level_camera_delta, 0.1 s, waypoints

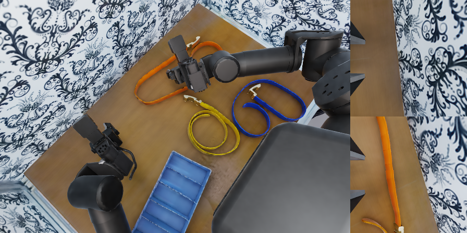R 1 747 421, -31 79 53, 87 1 50, 44. L -259 708 158, -47 71 53, 75 0 66, 44. Camera 840, 0 96 29, 100 0 0

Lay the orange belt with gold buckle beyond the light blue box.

R638497576500514499501 L553512585493513494501
